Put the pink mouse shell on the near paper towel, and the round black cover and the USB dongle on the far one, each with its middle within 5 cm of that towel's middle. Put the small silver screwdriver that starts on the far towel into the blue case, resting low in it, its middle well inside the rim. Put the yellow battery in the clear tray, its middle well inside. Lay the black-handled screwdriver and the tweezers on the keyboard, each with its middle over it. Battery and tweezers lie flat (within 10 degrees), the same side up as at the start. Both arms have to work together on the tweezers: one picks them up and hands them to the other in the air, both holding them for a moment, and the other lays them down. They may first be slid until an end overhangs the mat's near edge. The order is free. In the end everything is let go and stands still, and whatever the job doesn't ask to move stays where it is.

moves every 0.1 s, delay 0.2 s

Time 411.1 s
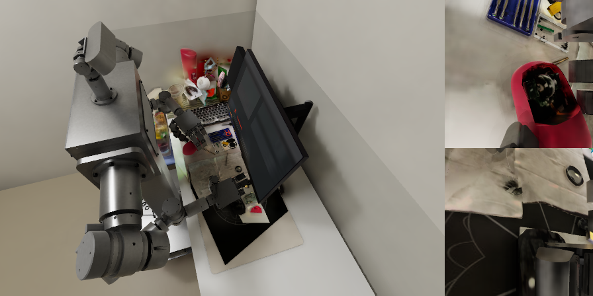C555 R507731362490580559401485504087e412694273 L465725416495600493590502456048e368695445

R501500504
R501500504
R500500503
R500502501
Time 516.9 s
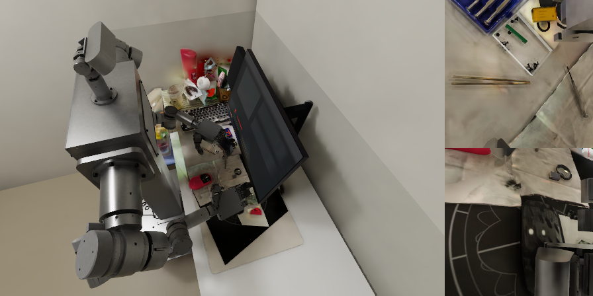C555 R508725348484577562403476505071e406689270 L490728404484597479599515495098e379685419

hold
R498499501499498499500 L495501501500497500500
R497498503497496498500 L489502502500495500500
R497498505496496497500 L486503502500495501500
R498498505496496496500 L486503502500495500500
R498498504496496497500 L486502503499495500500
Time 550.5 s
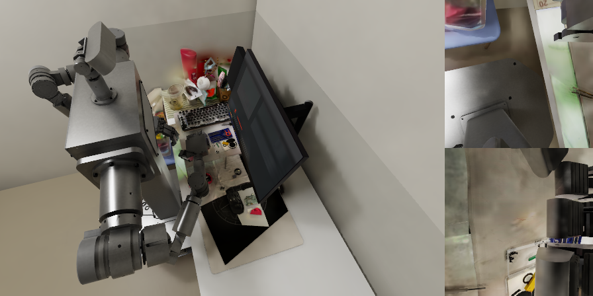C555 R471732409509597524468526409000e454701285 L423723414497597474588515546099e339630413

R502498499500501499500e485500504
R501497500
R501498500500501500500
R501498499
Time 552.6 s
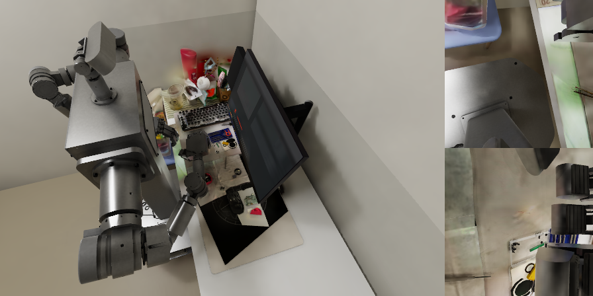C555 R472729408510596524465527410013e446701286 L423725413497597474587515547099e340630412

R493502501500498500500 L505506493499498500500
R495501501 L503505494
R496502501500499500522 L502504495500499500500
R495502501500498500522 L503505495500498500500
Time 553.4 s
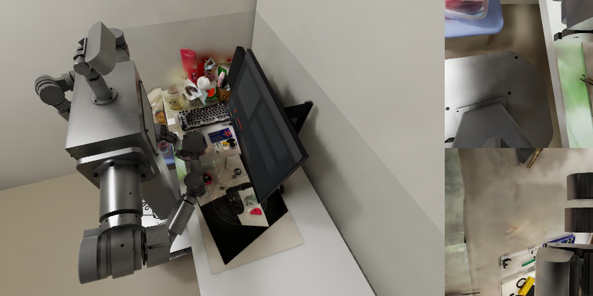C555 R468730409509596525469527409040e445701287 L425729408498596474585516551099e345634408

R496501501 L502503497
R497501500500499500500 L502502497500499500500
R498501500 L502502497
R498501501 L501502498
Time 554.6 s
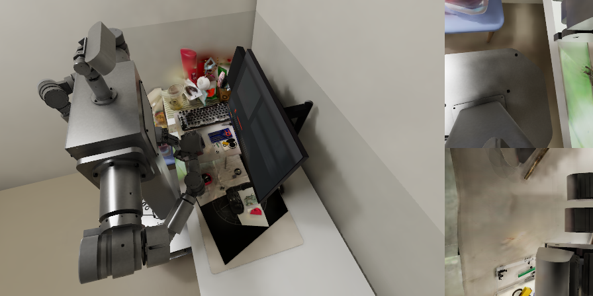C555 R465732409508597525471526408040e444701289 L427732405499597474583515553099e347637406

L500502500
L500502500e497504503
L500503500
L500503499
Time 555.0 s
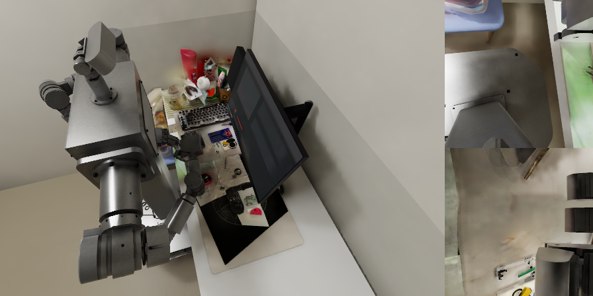C555 R465732409508597525471526408040e444701289 L427733405499597474583515553099e348637406

L500502500
hold
hold
hold
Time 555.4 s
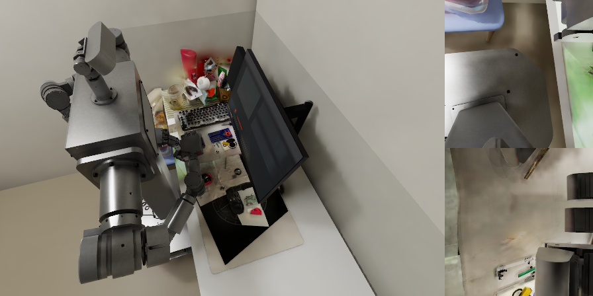C555 R465732409508597525471526408040e444701289 L427734405499597474583515553099e347639407

hold
L500501500
L499502500
L499502500
L499502500
L499502500
L499502500
L500502500
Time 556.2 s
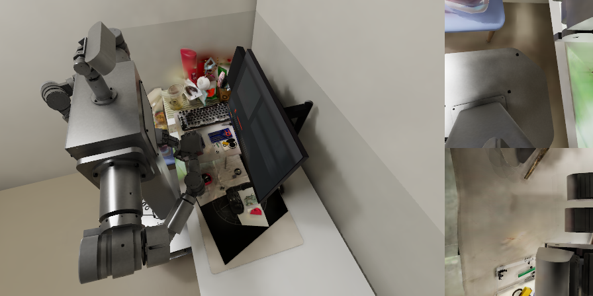C555 R465732409508597525471526408040e444701289 L427735405499597474583515553099e347639407

L500502501
L500502501
L500502500
L500502500
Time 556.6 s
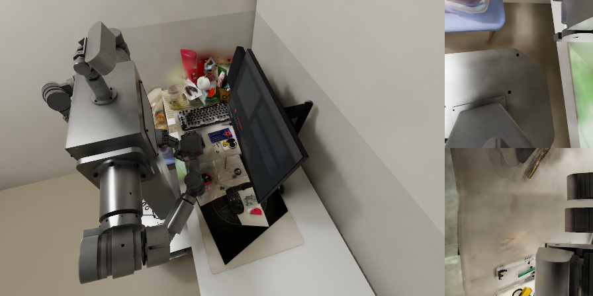C555 R465732409508597525471526408040e444701289 L427736405499597474583515553099e347640407

L500502500
L500503500
L500502500
hold
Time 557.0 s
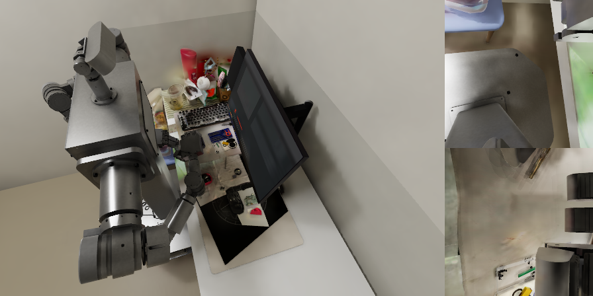C555 R465732409508597525471526408040e444701289 L427736405500597475583514553098e347641407

L499501500
hold
L499502500
L499502500
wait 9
R500502501 L499502499
R500504501 L499502499
R500505501 L499502500
R500504501 L498502500
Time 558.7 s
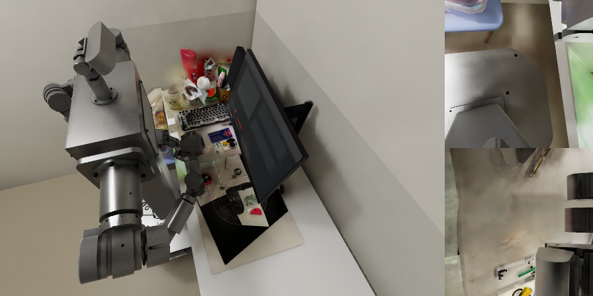C555 R465732409508596525471526408040e444701289 L427737405500597475583514553098e347642407

R500503501500501500491 L499502500
R500503501500501500491
R499504501
R500503501 L498502500
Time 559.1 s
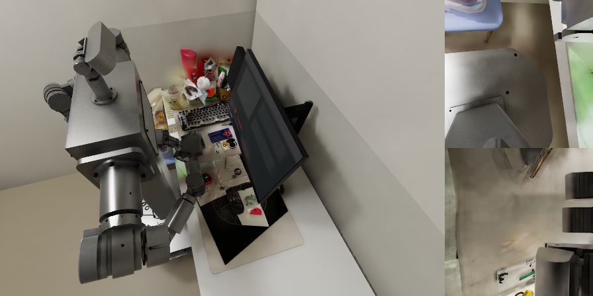C555 R465734410508596525471526408031e444700289 L427737405500597475583514553098e347642407

R500502501 L498502499
R500502501 L499501499
R500502500
R500502500 L499502500
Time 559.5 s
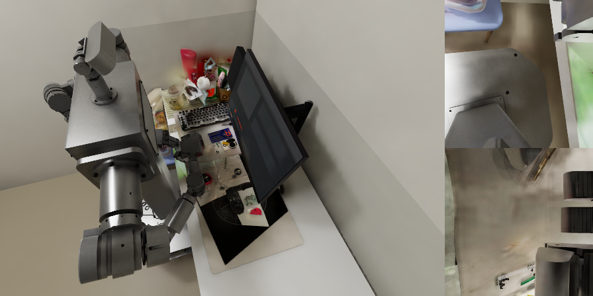C555 R464735410508596525471526408031e444700290 L427737405500597475583514553098e347642407

R500502501 L499502500
R500502501 L499502500
R500502500 L498501500
R500503500 L498501500
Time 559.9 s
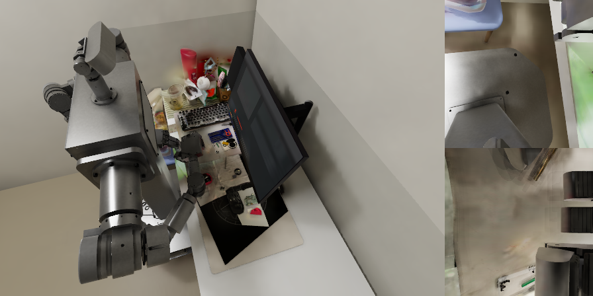C555 R464736410508597525471526408031e444700290 L427737405500597475584514553098e347642407

R500502501 L499502500
R500502501
R500502501
L499501500
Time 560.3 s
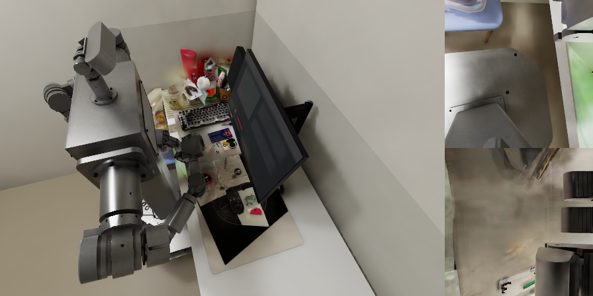C555 R464737410508597525471526408031e444700290 L427737405500597475584514553098e347642407

L499502500
L499502500
hold
L498501500
L498501500
L499502500
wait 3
L499501499
L499501500
L499502500
L499502500
R500502501499501500500
R501504502 L498501500
R501504502 L498500500
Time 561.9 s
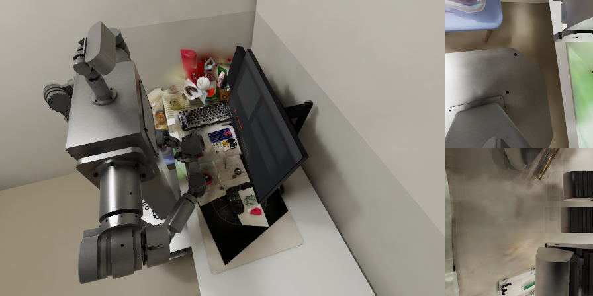C555 R465737411508597525471526408031e444700291 L427737405500597474584514553098e347642407

R500503502499500500500
R500502502
R501502501499500500487
R500503500500500500486
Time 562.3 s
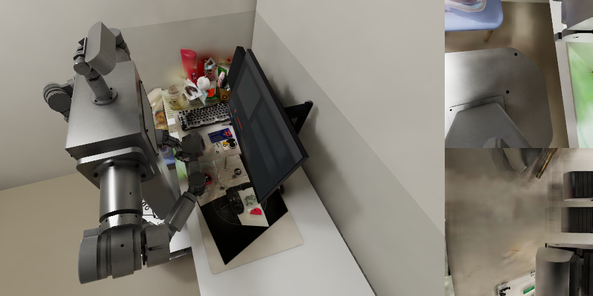C555 R464738412507597524470525408030e444700292 L427736405500597474584514553099e347642407

R500503500
R500503500
R500502500
R500502500
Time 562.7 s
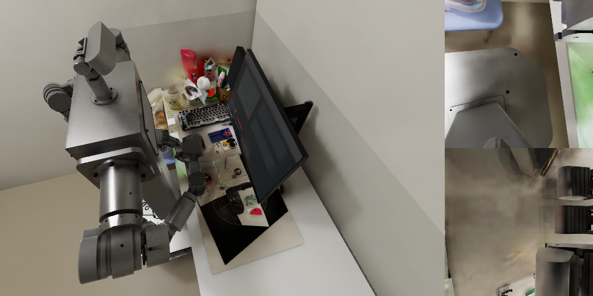C555 R465740412508597523470525408015e444700292 L427736405500597474584514553099e347642407

R500503500500500500494
R500503500499500500494
R500502500
R500502500
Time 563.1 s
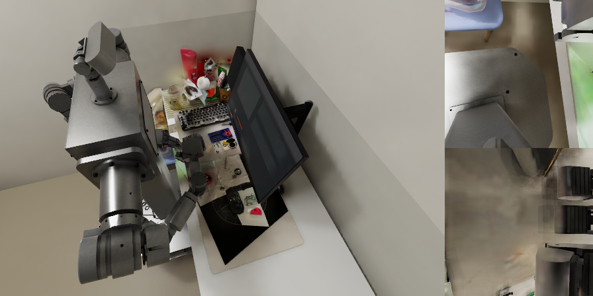C555 R465741412508597523470525408010e445699293 L427736405500597474584514553099e347642407

R500503500
R500502500
R500501500500500501492
R500501500500500500492
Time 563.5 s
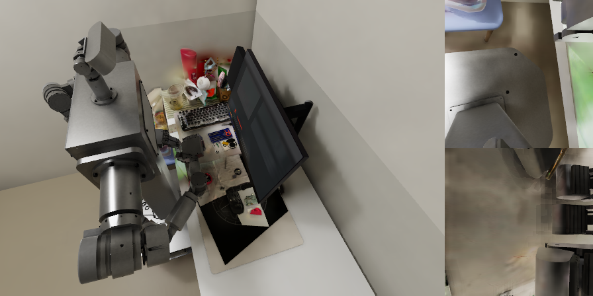C555 R465741412508597523470524408007e445699293 L427736405500597474583514553099e347642407

R500501500
hold
hold
hold
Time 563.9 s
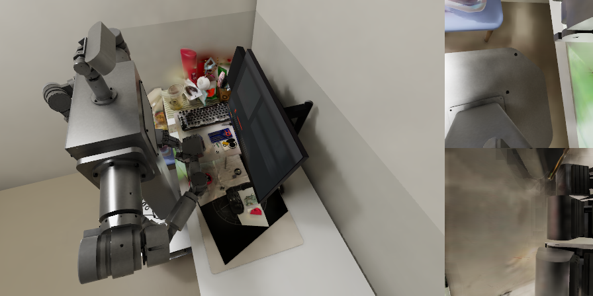C555 R465742412508597523470524408000e445699293 L427736405500597474583514553099e347642407

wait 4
L499495500
L498489500
L497487500
L498492501
R501497500 L497493504500501500500
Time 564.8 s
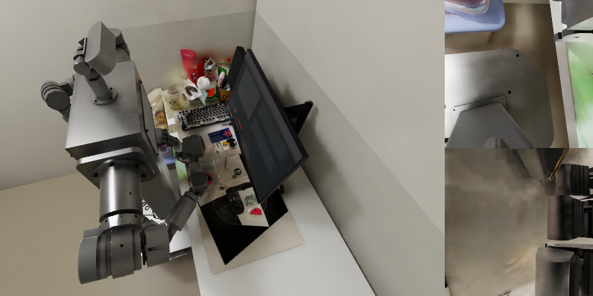C555 R465742412508597523470524408000e445699293 L426734405499597474583515553099e347639407

R501495499 L496491508500502500500
R501494499 L495491509500503500500
R501494500 L495491509
R501495500 L496492507500502500500
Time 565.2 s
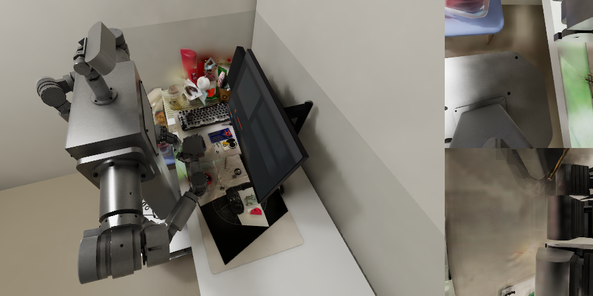C555 R466741412508597523470524408000e445699293 L425730408499597474584515552099e344635409

R504493498500502500500 L496492508500503500500
R506490496500503500500 L495492509e496492502
R507489496500504500500 L495491509500502500500e497491502
R507489496500504500500 L495491509500503500500
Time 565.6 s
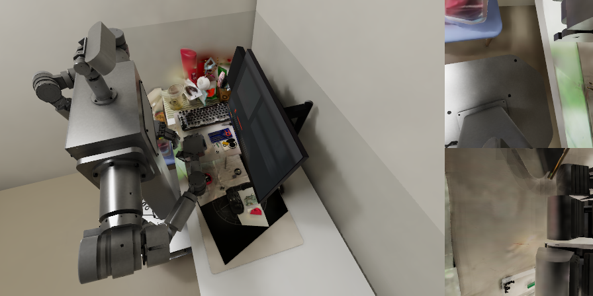C555 R466738411508597523469524408000e445700292 L424727411498597474586515549099e341633411

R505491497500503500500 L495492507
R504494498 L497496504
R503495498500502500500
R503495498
